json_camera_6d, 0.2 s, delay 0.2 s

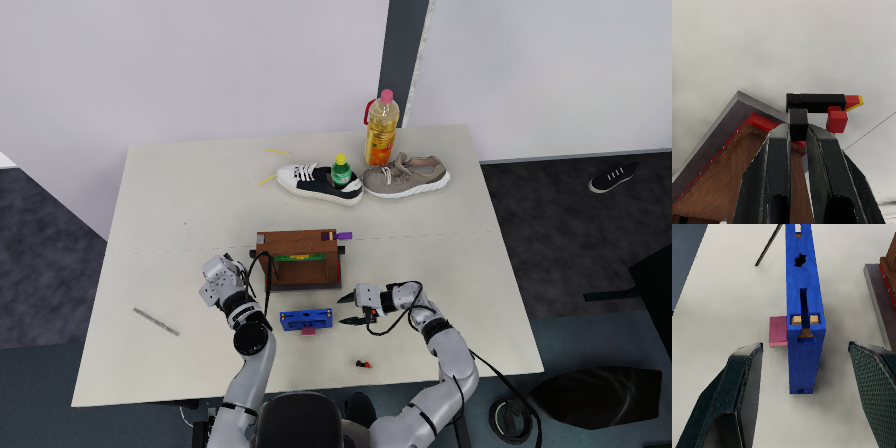R 15 208 933, -91 26 33, -8 -87 48, 43. L -236 143 1003, 8 27 96, -64 -73 25, 8. Camera 1035, 1 -47 -88
{"right": {"position": [0.015, 0.208, 0.933], "rotation": [-0.414, -0.412, -0.812, -0.080, -0.872, 0.484], "gripper": 0.043}, "left": {"position": [-0.236, 0.143, 1.003], "rotation": [-0.768, 0.630, -0.112, -0.635, -0.730, 0.253], "gripper": 0.008}}

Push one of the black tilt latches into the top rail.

{"right": {"position": [0.015, 0.210, 0.942], "rotation": [-0.232, -0.441, -0.867, -0.085, -0.878, 0.470], "gripper": 0.044}, "left": {"position": [-0.277, 0.110, 0.977], "rotation": [-0.809, 0.541, -0.231, -0.569, -0.819, 0.075], "gripper": 0.000}}
